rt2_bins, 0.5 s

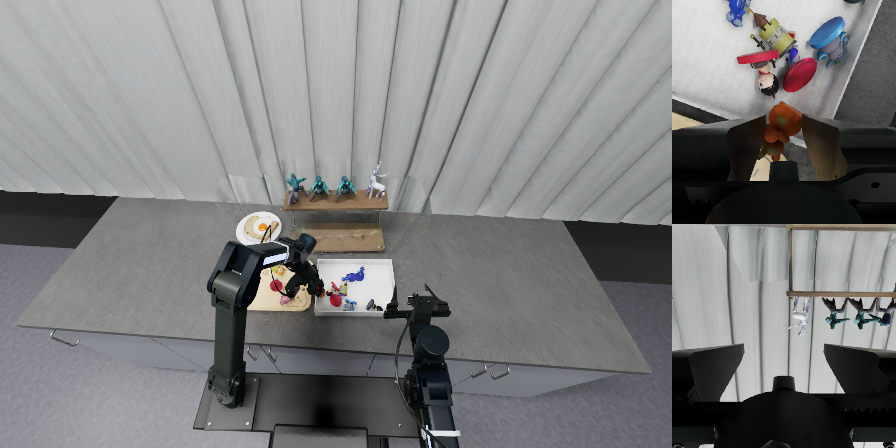R 244 -236 276, 100 3 -6, -3 100 -1, 84. L 332 35 93, -7 -38 -92, -89 -39 23, 30. Camera -107 -34 987, 63 2 -77, 2 -100 0

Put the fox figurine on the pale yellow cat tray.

0 128 128 128 128 128 128 0 126 175 127 122 130 127 255
